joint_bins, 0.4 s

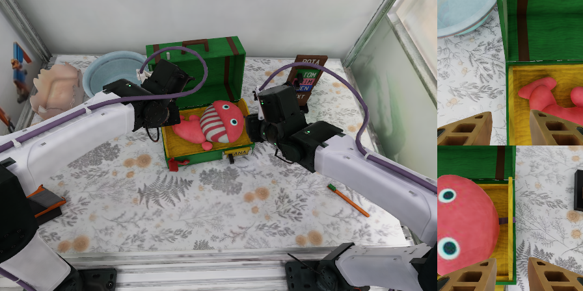R joints 29 83 55 -18 13 13, 366 -145 155, 70 13 -71, 18 -98 -1, 24. L joints -35 103 83 -42 -25 -38, 398 113 145, 56 10 -82, 17 -99 0, 29. Camera -5 1 702, 48 -7 -88, -4 -100 6

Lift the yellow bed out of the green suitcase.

123 141 120 157 121 121 65 131 139 121 151 131 131 80
